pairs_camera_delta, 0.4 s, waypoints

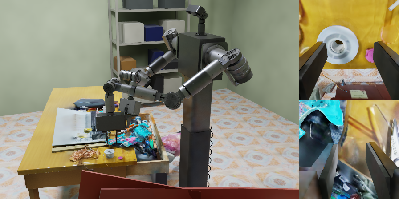R -140 155 1853, -17 98 2, -67 -14 73, 24. L -201 222 1638, 1 94 35, 99 -6 14, 40. Camera 855, 0 -94 -34

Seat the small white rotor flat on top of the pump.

R: position x=-27 y=-8 z=+42 rotation rx=+0.9 ry=+33.1 rz=+4.2 | L: position x=-1 y=-1 z=-2 rotation rx=-0.5 ry=-0.1 rz=+0.3 grip=+1
